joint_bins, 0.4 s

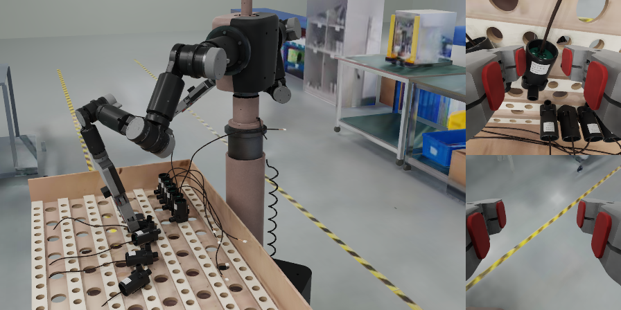R joints -103 88 -120 131 -26 -74 -158, 536 -405 193, 76 1 -65, 2 -100 1, 106. L joints -93 -50 109 -106 -55 98 -76, 237 457 49, -20 -23 -95, 74 -68 1, 57. Torso joints 79. Base. Camera -730 1816 896, 37 -86 -34, -92 -40 0

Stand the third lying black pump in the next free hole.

128 128 128 128 128 128 128 255 126 127 130 129 128 128 127 143 128 128 128 128
